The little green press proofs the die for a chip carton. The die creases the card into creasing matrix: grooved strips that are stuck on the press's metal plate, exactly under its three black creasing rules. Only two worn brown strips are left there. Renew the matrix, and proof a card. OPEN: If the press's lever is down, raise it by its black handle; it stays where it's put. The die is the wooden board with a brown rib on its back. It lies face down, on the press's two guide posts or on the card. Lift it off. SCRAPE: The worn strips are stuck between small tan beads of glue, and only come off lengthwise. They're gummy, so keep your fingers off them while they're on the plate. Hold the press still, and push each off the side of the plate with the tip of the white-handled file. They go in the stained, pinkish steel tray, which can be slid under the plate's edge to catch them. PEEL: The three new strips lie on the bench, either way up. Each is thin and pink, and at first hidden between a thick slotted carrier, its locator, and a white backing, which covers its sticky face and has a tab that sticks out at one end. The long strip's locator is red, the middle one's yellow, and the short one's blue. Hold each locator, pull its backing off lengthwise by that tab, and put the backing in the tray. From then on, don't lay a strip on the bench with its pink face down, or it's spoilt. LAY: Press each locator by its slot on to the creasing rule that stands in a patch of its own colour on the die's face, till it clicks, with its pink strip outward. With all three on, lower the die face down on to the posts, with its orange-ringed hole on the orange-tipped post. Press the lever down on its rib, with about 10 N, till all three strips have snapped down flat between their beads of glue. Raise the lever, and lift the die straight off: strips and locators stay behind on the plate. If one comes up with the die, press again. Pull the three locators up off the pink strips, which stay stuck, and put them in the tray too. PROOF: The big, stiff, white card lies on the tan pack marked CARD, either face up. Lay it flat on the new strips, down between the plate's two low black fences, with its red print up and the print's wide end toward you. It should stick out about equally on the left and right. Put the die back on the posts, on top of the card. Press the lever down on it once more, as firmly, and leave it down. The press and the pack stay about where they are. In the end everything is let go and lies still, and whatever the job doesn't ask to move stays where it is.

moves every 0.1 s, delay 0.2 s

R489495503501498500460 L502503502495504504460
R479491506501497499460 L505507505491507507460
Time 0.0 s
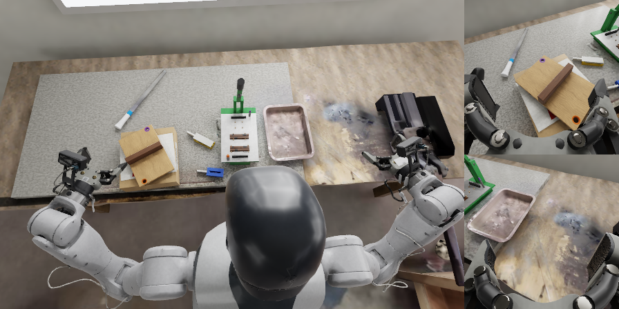C570 R622698335456527586589499546121e626740237 L402691322531525592594504467121e410735225

R460482511503494497460e517483495 L508514509484513513460e461452489
R446476514504491497465e523476498 L511521511478518517462e452431491
R440481515502490495477 L511527512474519519474
R440479515503490495490 L511530512474519520488
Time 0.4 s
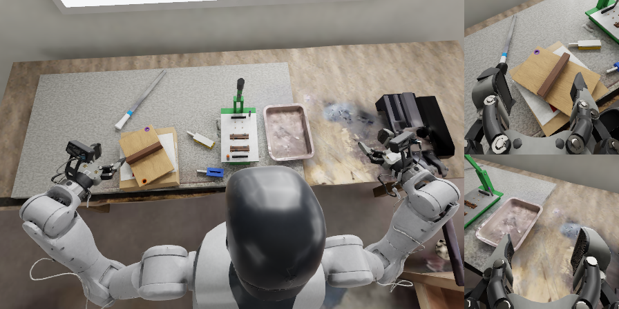C570 R611692339452523584586497550072e630737238 L405694325539544581587510453069e400722224

R439477515504490495500 L511531512475519520500
R439478515504490496500 L510534511475519519500e487411531
R439479515504490496500 L507533510478516517500e498420534
R439480515504490495500 L507532508480513515500
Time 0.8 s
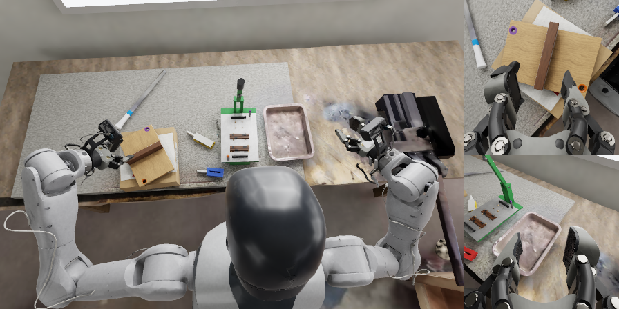C570 R587683345442522578579491561056e639724244 L411705330540579547566510426050e387691231

R439482515504491494500 L504523505486509510500
R442484516503492494500 L502514503491505506500
R445488517503492492500 L500507501496502503500
R442490521503492491500e467373522 L500503501e503489502
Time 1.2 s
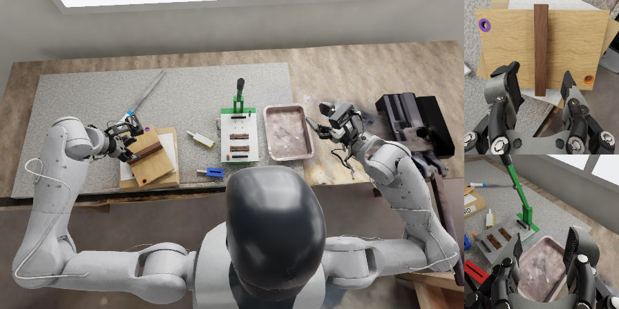C570 R561673351431517570569485571056e647695252 L413715333530593520551501414050e388667243

R433494520503491491500e457412540 Le503490499
R433496517502490493500 L498499500
R444495515502491495500
R450494514503492496500
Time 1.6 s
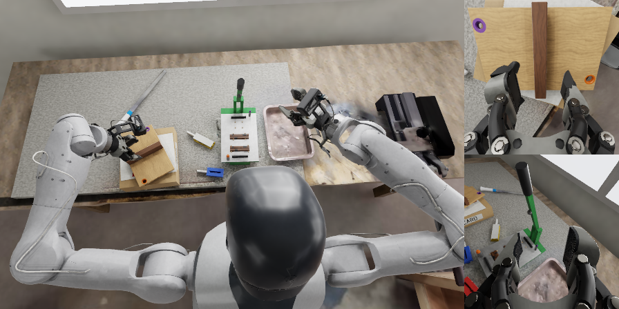C570 R537665358424518563559476577056e638651259 L414717334529594517550500414050e389663245

R466496510502495497500
R478498506501497498500
R490499503 Le502494499
R496500501 Le502494499
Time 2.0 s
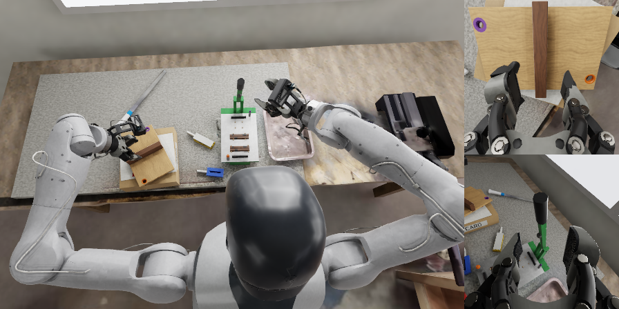C570 R521663362420519556550471582056e626641270 L413716334529594517550500414050e389663245

hold
hold
hold
R491502504 L503508502
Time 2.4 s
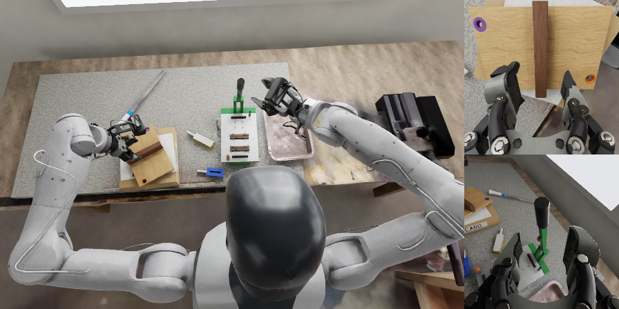C570 R519662363419519556550471582056e624640272 L413716334529594517550500414050e390661245

R483504509 L505516503
R475507515 L508524502
R470508519 L509527503
R476508514 L507522502
R484506509 L505515501
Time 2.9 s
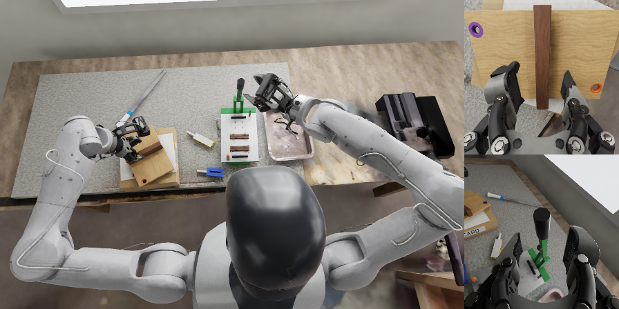C570 R512663367419519556550471582056e619638276 L415723335529594518550501414050e390662246

R494502505500500499469 L503507501499500500460
R498501501500500499469 L501503499499500500460
R500500500500500500480 L501500499500500500472
R500500500500500500495 L501500499500500500489
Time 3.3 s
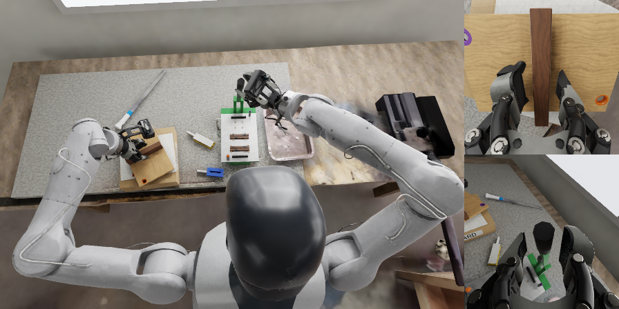C570 R506665370419519556549471582037e613637281 L417728336529594517550500414029e390663248

R500496513495502503500 L500500500500500500489
R499493525491505507500 L500500500500500500488
R500492535490507509500
R500494538489507509500
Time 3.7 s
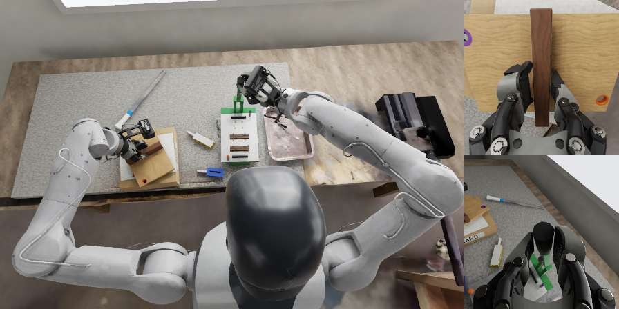C570 R506664373420520556552477582025e611638283 L417728336529594517550500414022e390663247

R500497543489506510500e486516526
R499500546488505510500e483520528
R500503535490504508500
R500503524494503505500
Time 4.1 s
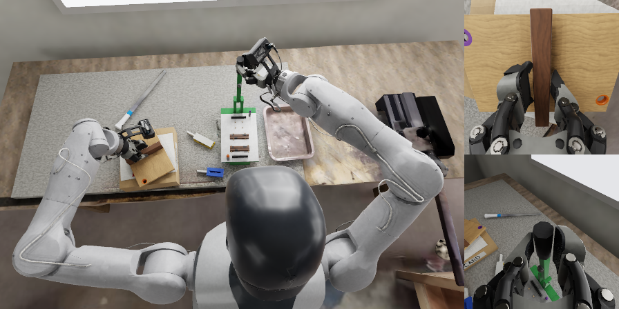C570 R505661389422518560561498580025e606642291 L417728336529594517550500414022e390663247

R500502511497501502500
R500502504
hold
hold
